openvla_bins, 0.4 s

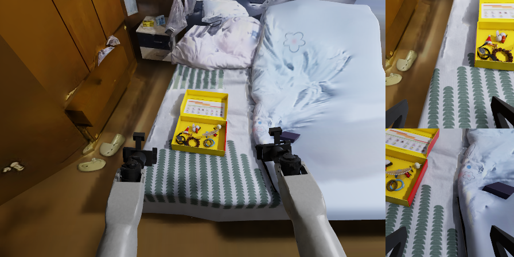R 335 74 839, 4 -26 96, 99 -12 -8, 89. L -218 94 835, -7 -26 96, 99 6 8, 89. Base. Camera 1088, -1 -60 -80

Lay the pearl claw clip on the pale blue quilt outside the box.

128 128 128 128 128 128 252 128 128 128 128 128 128 252 144 130 128
